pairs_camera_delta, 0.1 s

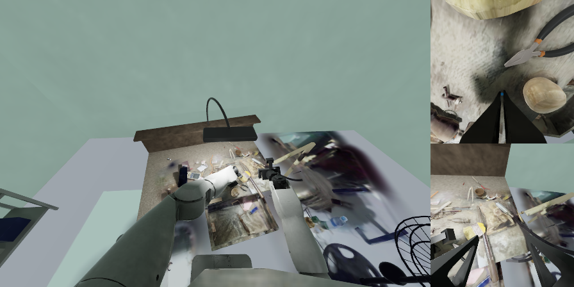R 352 179 836, 9 -15 98, 99 -11 -10, 89. L 116 338 972, 0 69 72, 51 62 -59, 5. Base. Camera 947, 0 -69 -72

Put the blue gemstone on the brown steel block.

R: position x=+0 y=+0 z=+0 rotation rx=+0.0 ry=+0.0 rz=+0.0 | L: position x=+10 y=-1 z=-19 rotation rx=-0.8 ry=+0.6 rz=+0.5 grip=-5 | base forward=+0 left=+0 turn_left=+0.0
